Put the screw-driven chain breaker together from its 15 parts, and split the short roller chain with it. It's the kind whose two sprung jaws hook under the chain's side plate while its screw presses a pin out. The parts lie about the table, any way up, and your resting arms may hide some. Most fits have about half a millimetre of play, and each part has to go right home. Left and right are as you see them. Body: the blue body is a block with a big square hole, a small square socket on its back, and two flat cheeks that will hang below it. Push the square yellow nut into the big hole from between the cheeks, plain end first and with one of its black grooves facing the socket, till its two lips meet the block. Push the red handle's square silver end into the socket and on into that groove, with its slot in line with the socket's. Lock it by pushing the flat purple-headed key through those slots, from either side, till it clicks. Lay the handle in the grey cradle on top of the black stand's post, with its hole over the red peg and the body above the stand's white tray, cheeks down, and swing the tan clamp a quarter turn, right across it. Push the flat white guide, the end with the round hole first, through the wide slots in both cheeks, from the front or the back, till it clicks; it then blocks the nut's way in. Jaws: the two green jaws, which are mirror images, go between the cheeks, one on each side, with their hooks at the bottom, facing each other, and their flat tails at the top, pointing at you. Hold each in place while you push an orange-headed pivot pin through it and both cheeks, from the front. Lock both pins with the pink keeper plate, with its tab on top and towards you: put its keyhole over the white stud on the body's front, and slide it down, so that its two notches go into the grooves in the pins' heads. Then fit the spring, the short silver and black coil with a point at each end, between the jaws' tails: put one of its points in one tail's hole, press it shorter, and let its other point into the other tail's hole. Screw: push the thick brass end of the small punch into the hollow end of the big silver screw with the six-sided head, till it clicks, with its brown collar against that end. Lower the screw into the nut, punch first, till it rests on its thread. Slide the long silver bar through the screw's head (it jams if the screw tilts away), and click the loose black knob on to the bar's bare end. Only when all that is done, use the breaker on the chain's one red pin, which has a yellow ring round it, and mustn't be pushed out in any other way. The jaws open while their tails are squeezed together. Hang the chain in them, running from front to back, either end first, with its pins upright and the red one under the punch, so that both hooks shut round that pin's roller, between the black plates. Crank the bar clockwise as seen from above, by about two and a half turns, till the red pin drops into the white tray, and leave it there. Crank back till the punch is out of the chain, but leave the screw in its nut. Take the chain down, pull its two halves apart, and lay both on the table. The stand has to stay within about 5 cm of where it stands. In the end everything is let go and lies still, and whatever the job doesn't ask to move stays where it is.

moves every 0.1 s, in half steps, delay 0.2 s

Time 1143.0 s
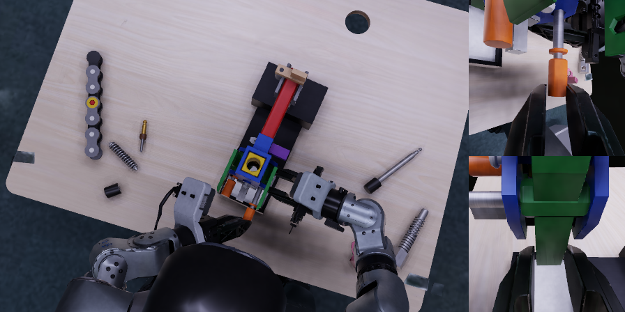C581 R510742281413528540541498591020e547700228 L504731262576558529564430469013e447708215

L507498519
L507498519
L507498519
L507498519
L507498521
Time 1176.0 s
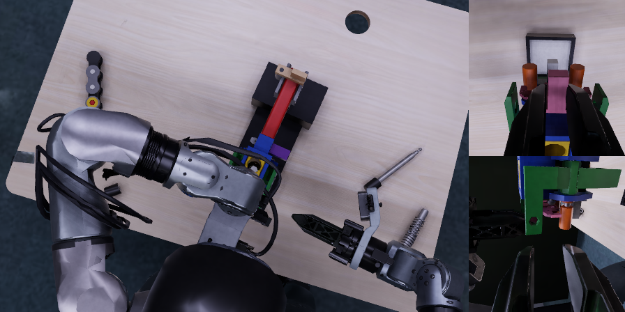C581 R521721263412518545519598497021e562691207 L500722269499600503409498541013e457663281

L502500501501500496490
L504500507
L503500514
L505500513
L506500515
L505500513e506488500
L505498513e506486500
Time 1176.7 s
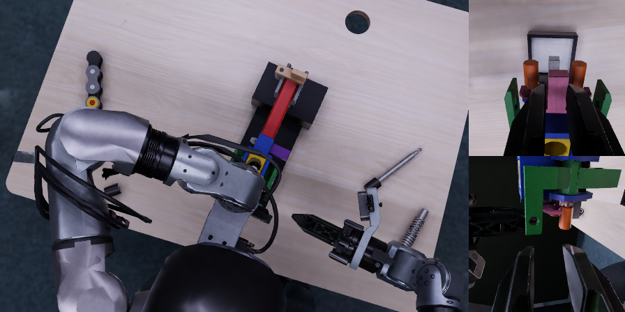C581 R521721263412518545519598497021e562691207 L501722270501600502409500542013e457663281

L502500508
hold
hold
hold
hold
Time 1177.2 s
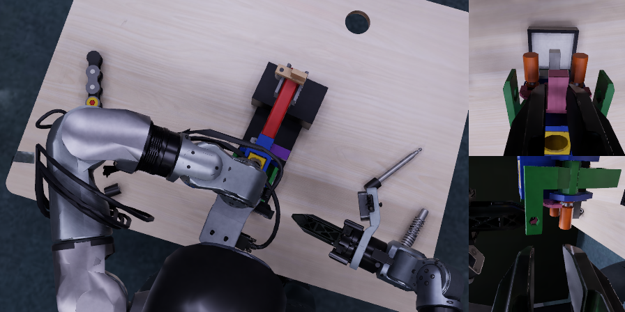C581 R521721263412518545519598497021e562691207 L502722272501600503409500542013e457662281

L500504500
L500506498498500500490
L500512500
L500516500
L498514500
L498514500
L498516500
L498512500
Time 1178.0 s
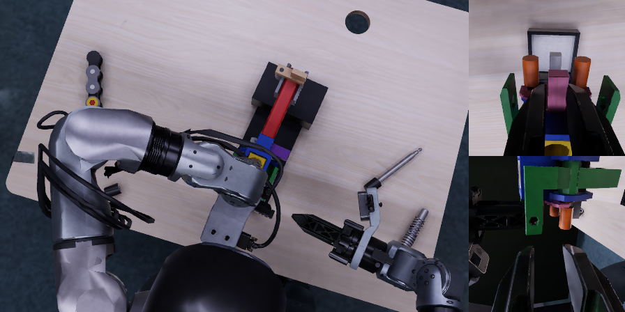C581 R521721263412518545519598497021e562691207 L502724272501600501409500541013e458663281

L498508499
L498506499
L498506499
L498506499
L500504498
L500502500
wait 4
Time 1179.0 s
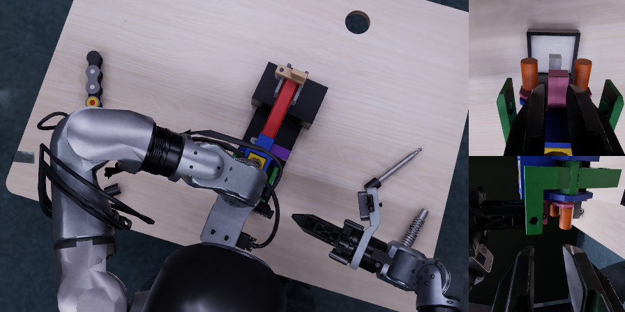C581 R521721263412518545519598497021e562691207 L502725272501600502409500542013e458663281

L500502500500500500514
L500502500500500500509
L500502500500500500506
hold
hold
hold
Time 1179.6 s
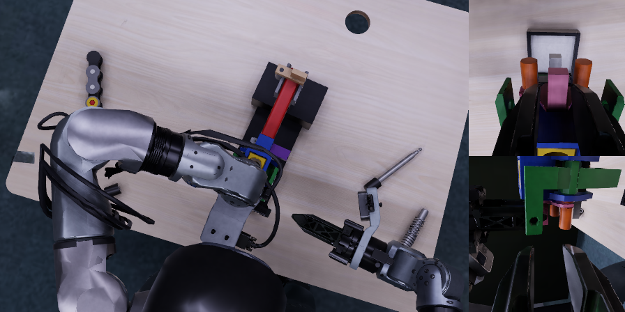C581 R521721263412518545519598497021e562691207 L502726272501600502409500542022e458663281

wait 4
L500484500
L500466500
L498450499
L497446497
L485450500500494500509
L474454504500486500509
L453472512504472501505
L442488517506464500500
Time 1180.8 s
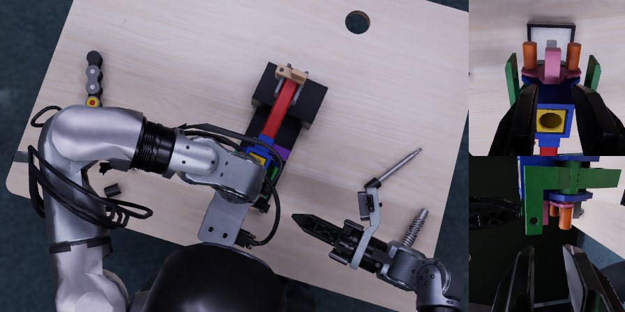C581 R521721263412518545519598497021e562691207 L500716273501600503408500540028e455658281

L433506519508458500500
L429518522511458501500
L429528522511458501500
L430534524511456501500
L454526516506472500500
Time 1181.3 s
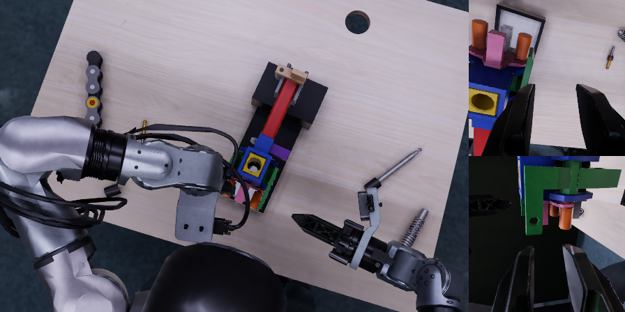C581 R521721263412518545519598497021e562691207 L487715277500600509401499511030e442657277

L458530515508474500500
L451538519508470500500
L453534516506472500500
L455538518508474500500
L451546519508470500500
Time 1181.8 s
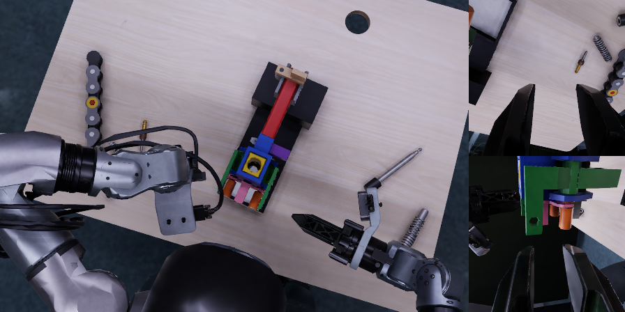C581 R521721263412518545519598497021e562691207 L475722281497599514401499486030e433659272

L451544517507470502500
L452546521509470502500
L450554521508470500500
L447554520508470500500
L450556521509470502500
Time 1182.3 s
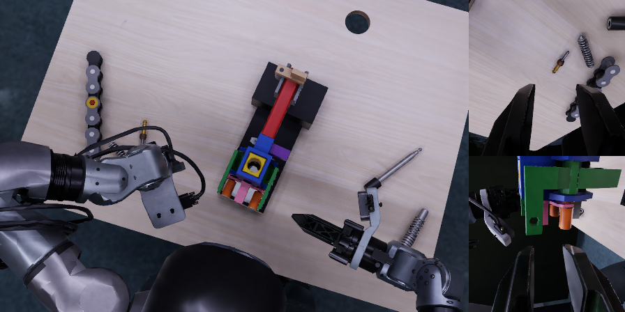C581 R521721263412518545519598497021e562691207 L466732285494598518406500465030e430663270

L447560520509470502500
L447566520509468502500
L451562517506472500500
L458554515504476501500
L464544511504480501500
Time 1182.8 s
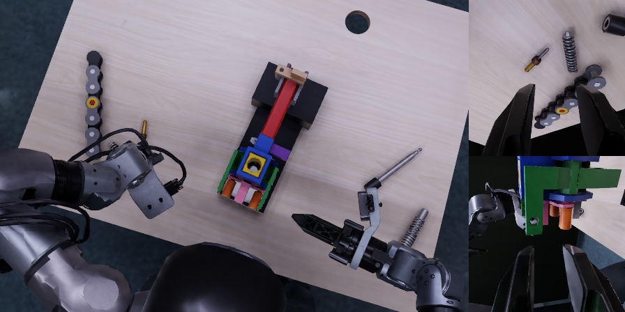C581 R521721263412518545519598497021e562691207 L456746289490597522416503446030e429669269

L473536509504484501500
L477528506502486501500
L483518504500490502500
L484516502500492502500
L485516500500492500500
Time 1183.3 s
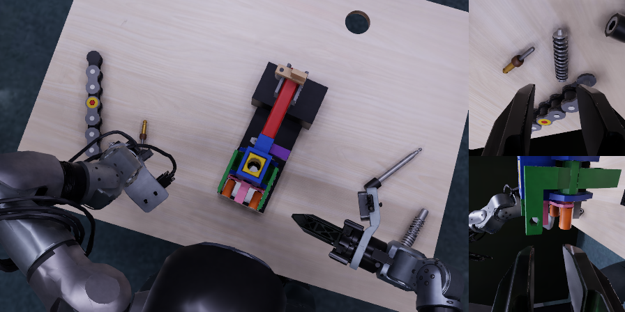C581 R521721263412518545519598497021e562691207 L451754291487596523423505437030e431674269

L485518498500492500500
L485516500500494500500
L487516499499494502500
L487516497
L490512494
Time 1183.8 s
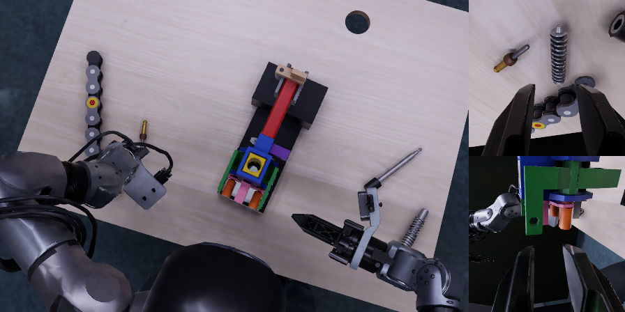C581 R521721263412518545519598497021e562691207 L449757292486596524425506434030e431676269

L490506494
L495502495
L494502493
L494502493e492504492
L494502493
L493500498
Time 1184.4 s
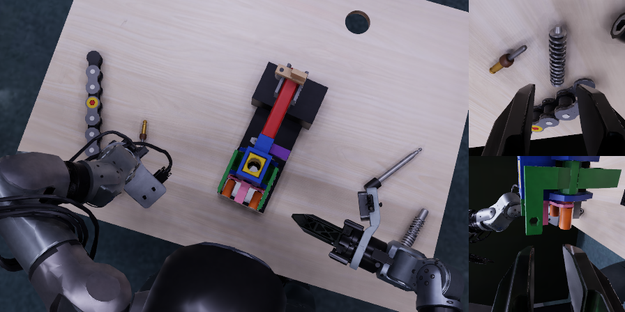C581 R521721263412518545519598497021e562691207 L448759292486596524427506432030e432677269

L492498502
L491500498
L491500498
L491500496
L491500498
L491500498
L491500496
L491500496
L491500496
L491500498
L491500496
L491500496
L491500496
L491500496
L491500496
L491500496
L491500496
L495500495
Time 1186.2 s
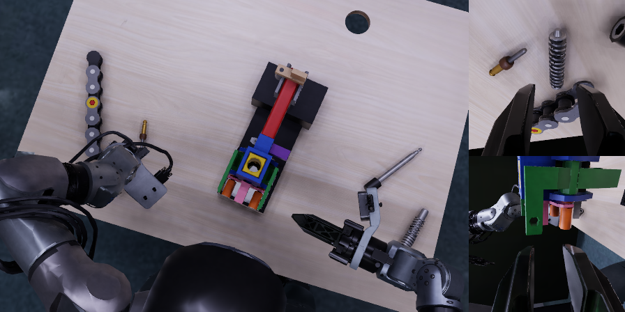C581 R521721263412518545519598497021e562691207 L449759292486596523427506432030e431678269

L497502497
L497502497
L496502499
hold
L497516505500496500500
L498530507
L498526509
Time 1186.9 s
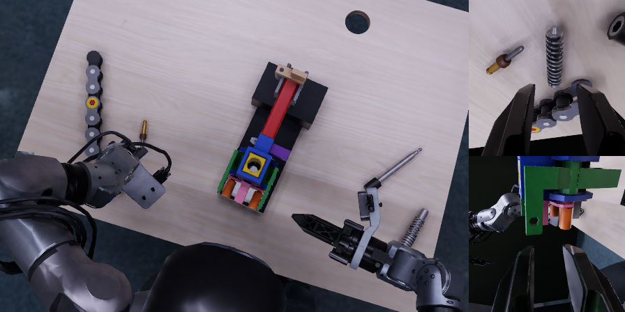C581 R521721263412518545519598497021e562691207 L448759292485596523427505432030e431678268

L498522509500494498500
L497522505500494498500
L497524505500494500500
L497520505
L499512504
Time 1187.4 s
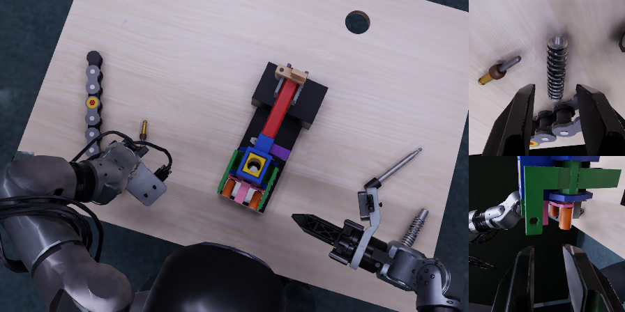C581 R521721263412518545519598497021e562691207 L447765293485596523428505430030e433682269

L497512503500496498500
L498514500500494498500
L499518502
L499512502
L497506503
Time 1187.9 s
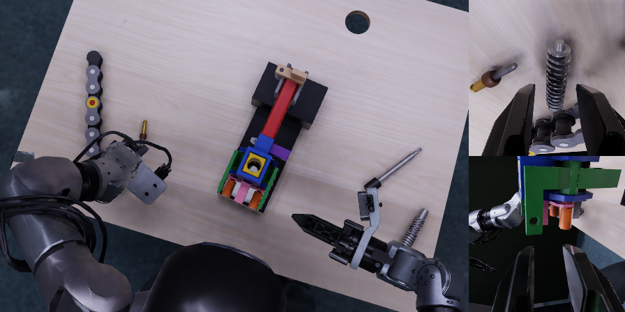C581 R521721263412518545519598497021e562691207 L447768294484596523430505429030e435684269

hold
L500502500498498500469
L501502498498498500469
L501502498498498500483
L501502498500498498485
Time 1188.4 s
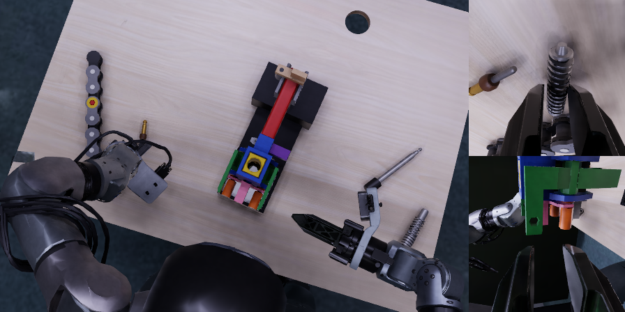C581 R521721263412518545519598497021e562691207 L447769294484596523430505429016e435685269

L502502500500498498485
L501502498500498498485
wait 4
R494496493512500491500 L500476498
R488492486525500483500 L501448498498502500490
R484490485533500477500 L519432487495512495490
R484490487537502474500 L540436471491524488490
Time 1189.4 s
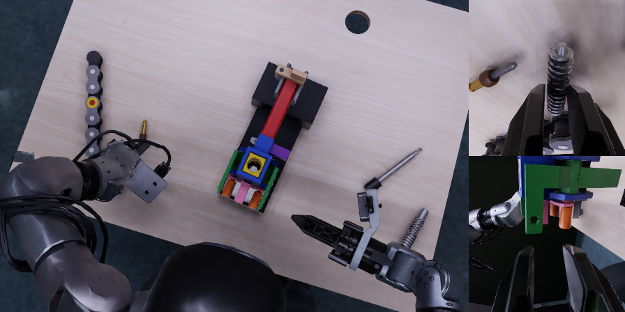C581 R520721262413518546521598500021e562691205 L446767295484596522431506427015e434684268

R485490491537506474500 L553446458485534483490
R487490491537508474500 L560452454485540481490
R488488493537510474500 L566456450485544481490
R488488493535512475500 L562456451485544483490
R488488495535514475500 L560454450486546485490
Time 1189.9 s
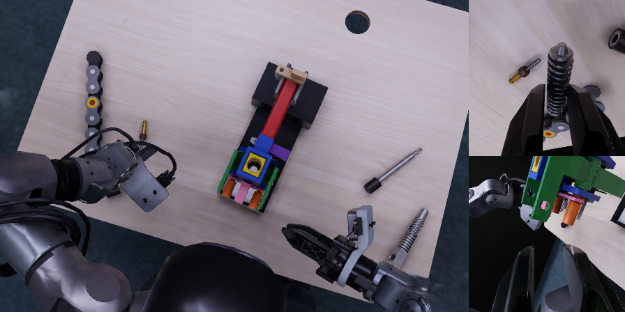C581 R517720258418522554538590522021e560691194 L455753289498598518420509440015e429673268

R488490495534514473500 L557454448488546486490
R490492494532514473500 L551454450491546488490
R490492494529514474500 L549454448491548490490
R490492494523512478500 L543456450494548491490
R488492493518508483500 L541456450494548493490
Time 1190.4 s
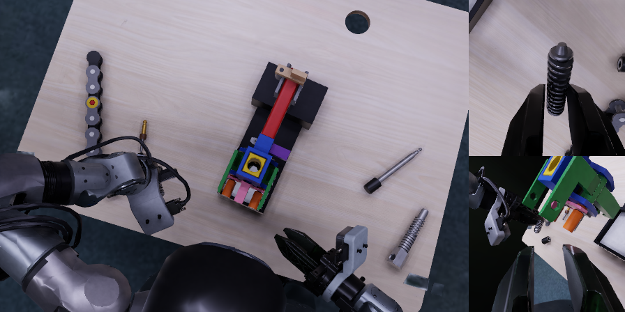C581 R516719256429523567557574536021e554690184 L467743280513599508406514468015e427667267

R490496494510504491500 L538456453496548493490
R493498496 L534456456499548494490e497496495
R493500496 L528460458501548496490e497498495
R490500494 L529460462503548495490
R490500494 L528460470507548496490
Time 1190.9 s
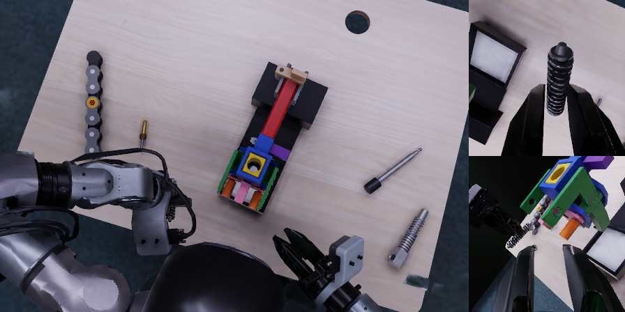C581 R515718256435522573566564540021e550690180 L474735270518598498402518500015e426664266

R490500494 L523466467508548498490
R492500494 L519470468508550498490
R492500494 L517472471508548500490
R495500495 L516476475511548501490
R495500495 L515478478513546501490
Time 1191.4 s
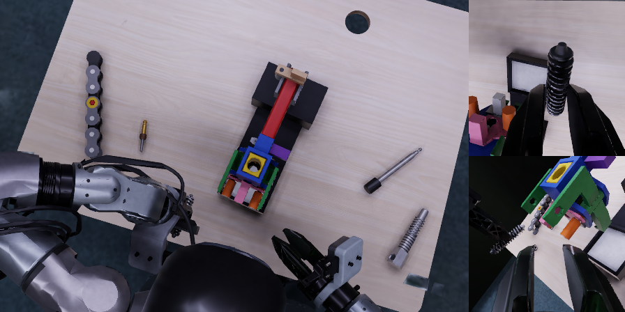C581 R515717256435522573566564540021e550690180 L479727263520598496408520534015e427663268

R495500495 L515480484515546500490
R495500495 L514482488516544500490
R495500497 L515486492517544502490
R495500497 L514488497519544503490
R495500497 L515488502521544503490e528514520
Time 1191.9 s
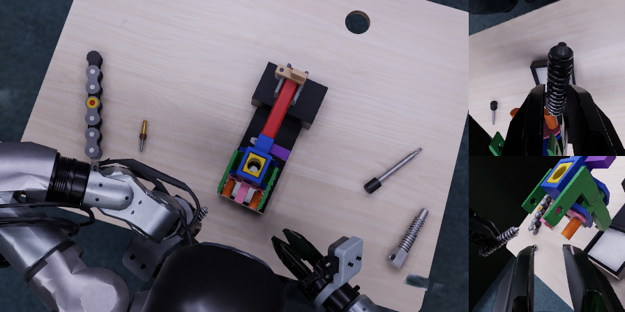C581 R515717256435522573566564540021e550690180 L483723259518598499425515564015e432663271

R497500497 L514490505521542503490e525516516
R497500497 L519490510523542500490
L521490517527540499490
L524494521527540501490
L524496523527538501490
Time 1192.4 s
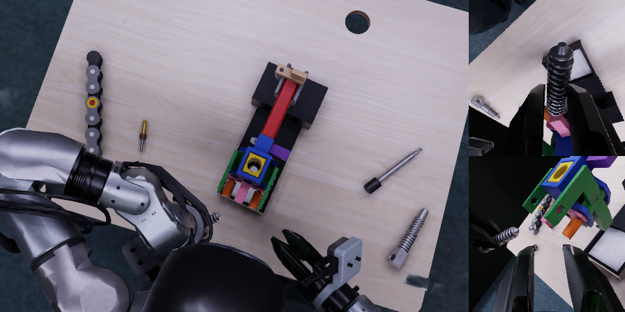C581 R515717256435522573566564539021e550690179 L486721259518598507449503586015e438665276

L525498527529536501490
L526498529529536501490
L518498522521524501490
L518500520519518501490
L517502518516514500490
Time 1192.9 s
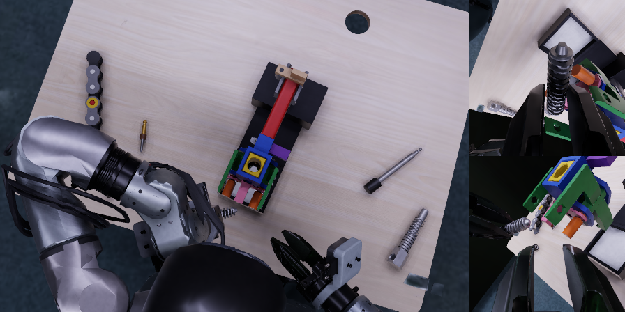C581 R515717256435522573566564539021e550689179 L492720263521596519475486596015e446665279

L521502519516516500490
L517500518515514500490
L514498515510510499490
L511498512510508499490
L511498512508508500490
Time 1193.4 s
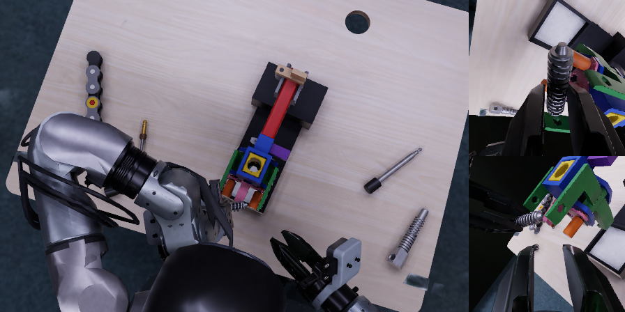C581 R514717256435522573566564539021e550689179 L495721266523594526485477596015e451666280

L513498511510508499490
L514498513510508498490
L513500509508508498490
L508498508506506499490
L505498505
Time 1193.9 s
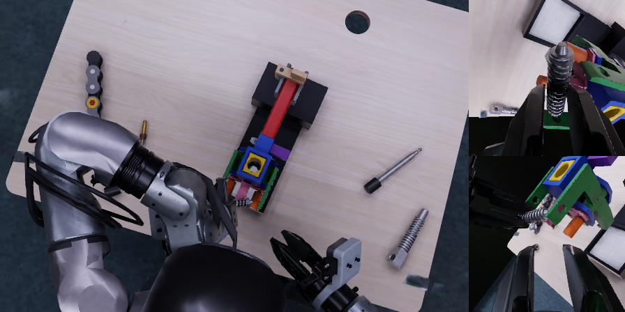C581 R514717256435522573566564539021e550689179 L497721268525592529490473596015e453666281

L503498503
L503496505
L503496503
L503496503
L503496503
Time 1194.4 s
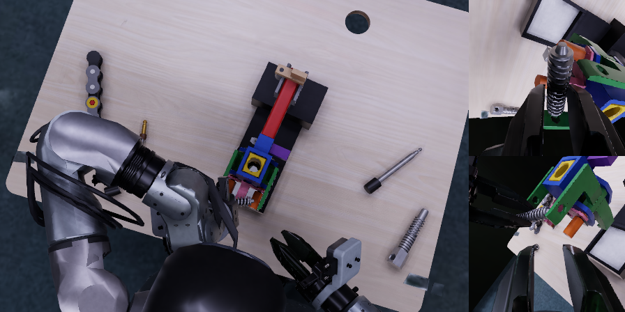C581 R514717256435522573566564539021e550689179 L498721268525592529492472596015e453666281

L503496503
L503496503
L503498503
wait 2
L509500502
L513502503502502501490
L511502503
L509500502
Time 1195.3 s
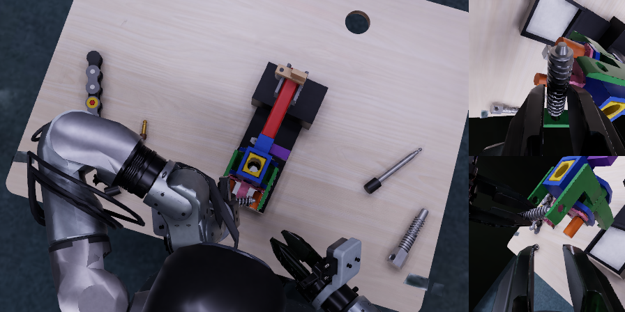C581 R514717256435522573566564539021e550689179 L499721268526592530493471595015e454666281

L509500502
L510500499
L506500500
L504500499
L504500499
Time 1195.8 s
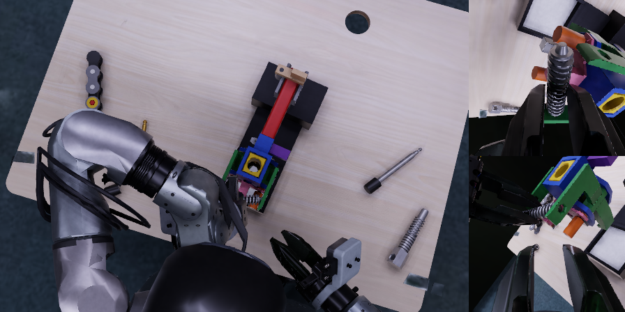C581 R514717256435522573566564539021e550689179 L501721269526592531494470595015e456666281

hold
hold
hold
hold
L506498499
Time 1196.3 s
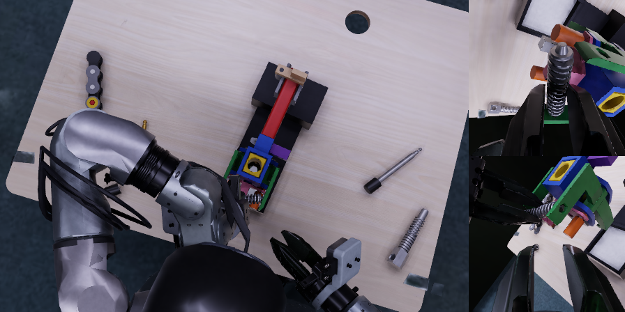C581 R514717256435522573566564539021e550689179 L501721269526592531494470595015e457666281

L512498499
L512498499
L515498500
L517496502501498498490
L517496502
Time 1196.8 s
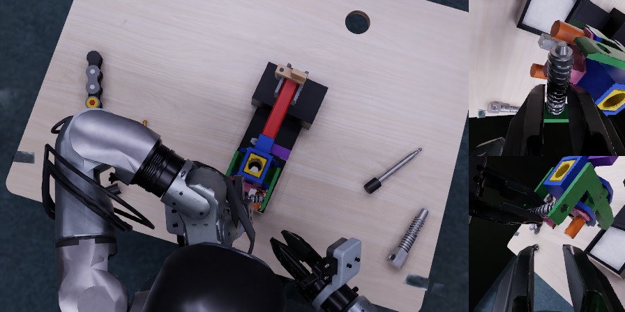C581 R514717256435522573566564539021e550689179 L503721269525592531494470595015e459665281

L517496502
L515496502499514496490
L514496505500532498490
L509496504500528498490
L509496502501514496490
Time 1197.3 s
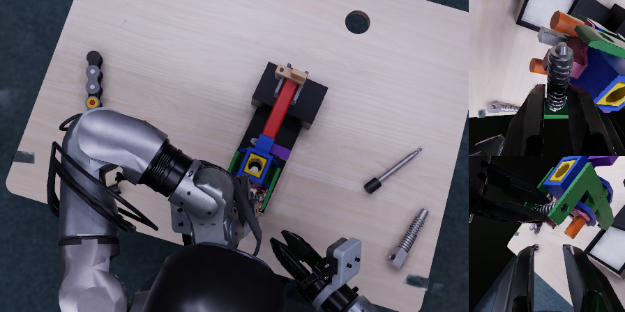C581 R514717256435522573566564539021e550689179 L505721269525592530498470595015e461665281

L508496500
L508496500
L510496499
L508496500
L508496500
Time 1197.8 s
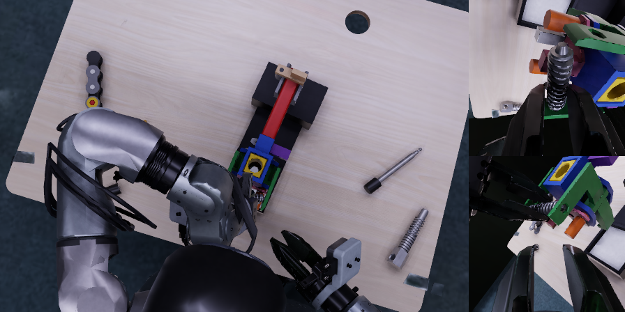C581 R514717256435522573566564539021e550689179 L505721270528592528506470595015e460665281

L508496500
L510496499499512496490
L511496501500524498490
L511496501500532498490
L511496501500534498490
L511496501499526496490
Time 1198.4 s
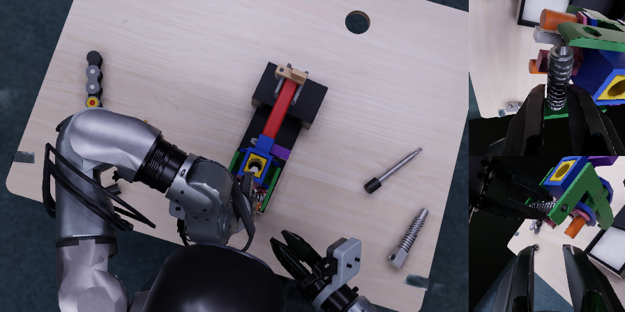C581 R514717256435522573566564539021e550689179 L505721270530592525514470594015e459665281

L508498498499520496490
L500498500500512498490
L495498503500508498490
L494498501
L494500501500506498490
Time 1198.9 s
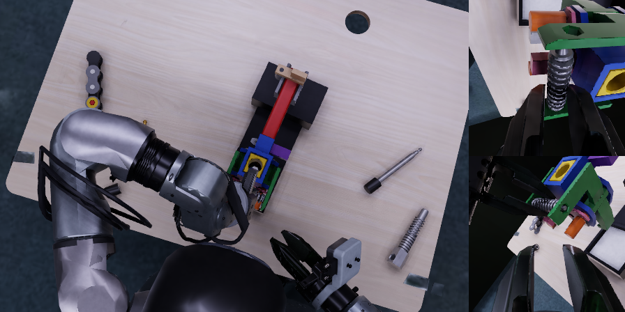C581 R514717256435522573566564539021e550689179 L505721271533592520529470591015e457665281

L491500504500508502490
L493500506500512502490
L496500507502514501490
L498500507502516500490
L500500506502516501490
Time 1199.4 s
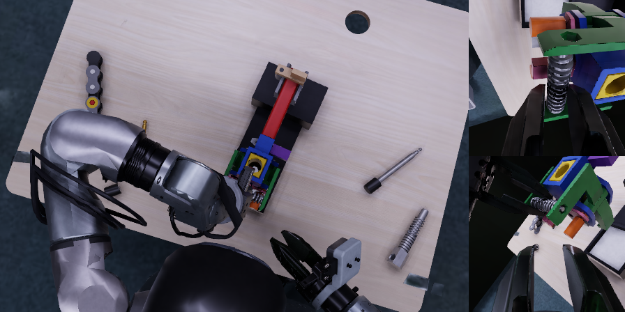C581 R514717256435522573566564539021e550689179 L504721271534593517534471589015e454665281

L501500506502512500490
L501500506502508500490e498484499
L499500504502500500490e500486500
L499502502502492500490
L498502500502488500490
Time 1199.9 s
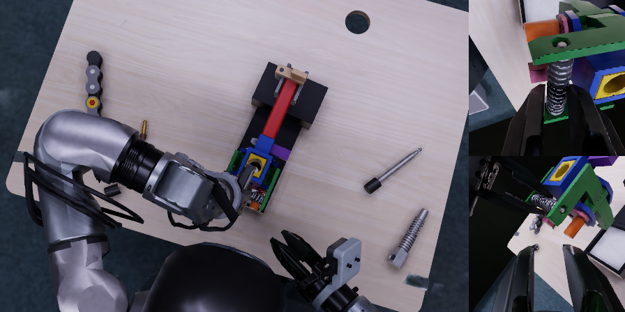C581 R514717256435522573566564539021e550689179 L503721272535593514542472586015e453664281

L496502501500490500490
L496500501
L496500501
hold
hold
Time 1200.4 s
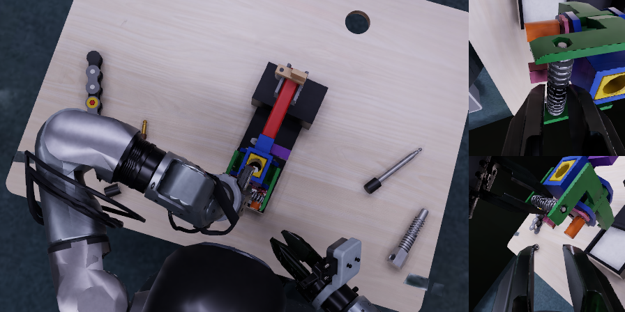C581 R514717256435522573566564539021e550689179 L503721272535592516538470587015e453663281

hold
hold
hold
L499502502500500502514
L499502502500500502508
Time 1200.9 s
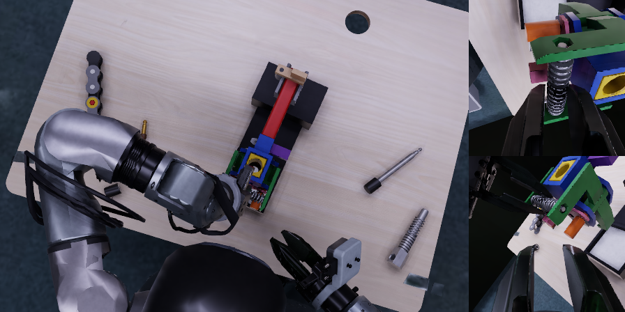C581 R514717256435522573566564539021e550689179 L503721272535592516538470588015e453663281

L499502502500500500505
hold
hold
hold
hold
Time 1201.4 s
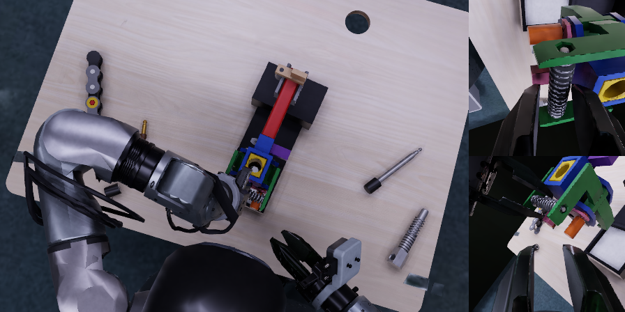C581 R514717256435522573566564539021e550689179 L503721272534593515537472588023e453663281

hold
hold
hold
hold
R518518498503488489515 L493482498
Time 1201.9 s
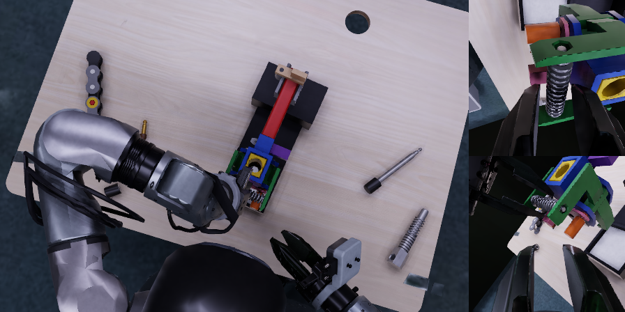C581 R514717256435522573566564539021e550689180 L503721272535592516538471588023e453663281

R536534495507478480515 L488464495500502500500
R552548493509472471508 L488454478489502497500
R556548492511472470500 L493458463474500494500
R554546493511470468500 L505472453463498491500
R554544495511470468500 L516480450458496490500
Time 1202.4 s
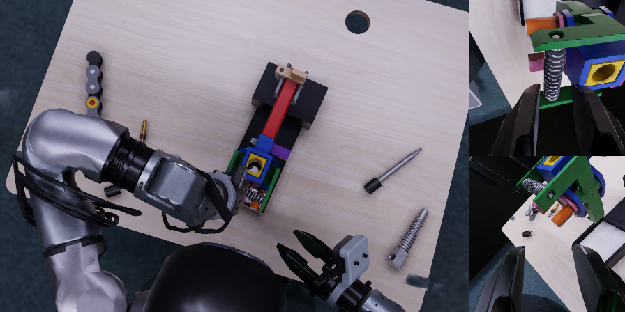C581 R519722254428526564566555551035e554689183 L501716271536592513537473589023e450660280

R552544493510468466500 L523484451456494490500
R552544493508470467500 L523482453454492491500
R550542494508470467500 L525478452454492491500
R550540494511470468500 L526476454454492489500
R550540494511468468500 L526470456454490489500
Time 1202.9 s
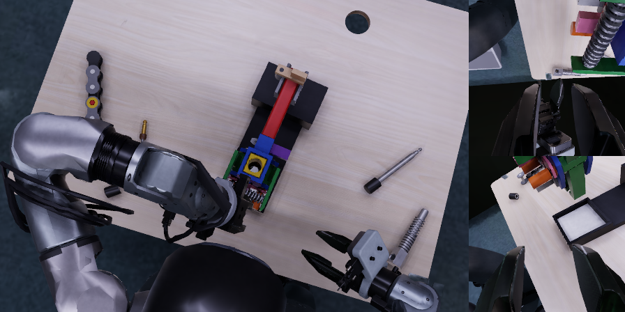C581 R529731253422538549561536570035e558690190 L504712261542590487533498594023e447660279

R552538493510468466500 L526468456454490489500
R550536494510470466500 L528462462454490489500
R550536494510470466500 L528458462454490489500
R550534495510470466500 L529454468454488489500
R548532496511470468500 L527452468454488489500
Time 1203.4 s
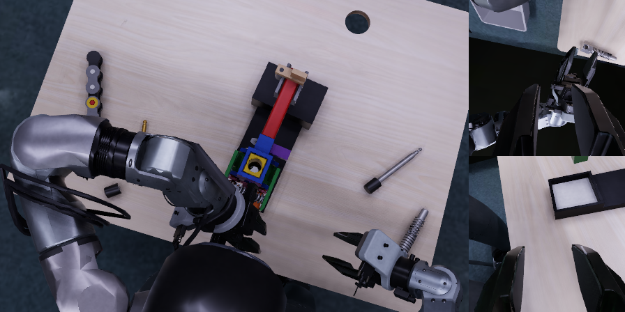C581 R538739252422553533548516586035e561691198 L509706252550578462528527592023e446663279

R548530496511470468500 L529450474452488489500
R547530496511470468500 L530446478454488489500
R547528498510470466500 L529444484454488489500
R545526499510468466500 L527444485453486487500
R545524497511468468500 L527442491453486487500e500522498
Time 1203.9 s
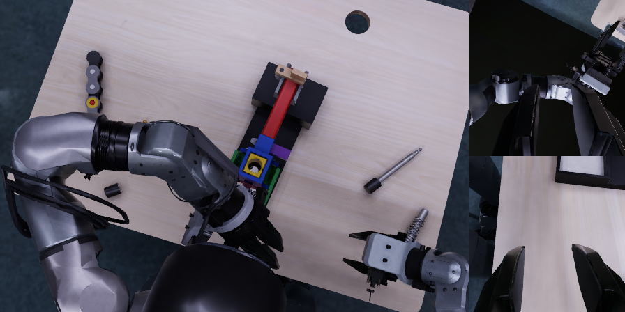C581 R546745251429567520528500596035e562691206 L515697247559559445523554581023e445665279

R543524499511470468500 L528440497453486487500
R543522497511470468500 L528438505456486488500
R543522497511470468500 L526438506456486488500
R543520497511470468500 L524438513454484489500
R545518499510470466500 L523440519453484487500
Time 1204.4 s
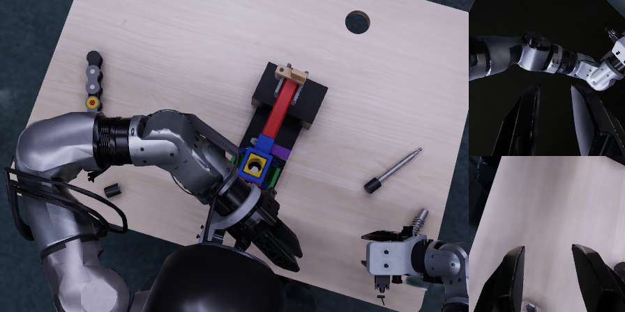C581 R554751251442581511502488599035e563690213 L520686246569534437520575563023e445668279

R543516499510468466500 L523440525453482487500
R542514502510468466500 L521442528453482487500
R540512502511468468500 L519444532454482489500
R541508506513470468500 L518448539456482488500
R541506508512470466500 L515450544456482488500
